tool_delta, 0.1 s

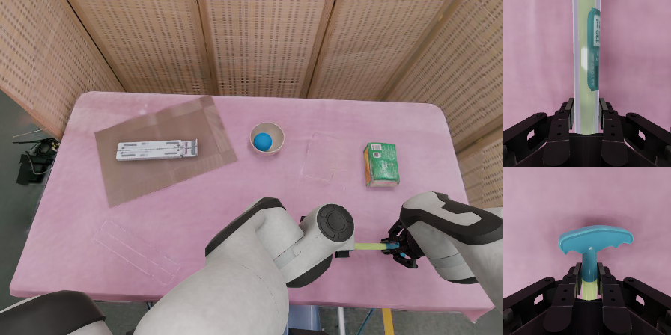R 406 819 96, -28 96 0, 0 0 -100, 17. L 152 802 99, 0 100 1, -2 1 -100, 27. Camera 869, 1 92 39, 100 -1 0

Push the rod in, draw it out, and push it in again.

R463500505500499502483 L500500500500500500473
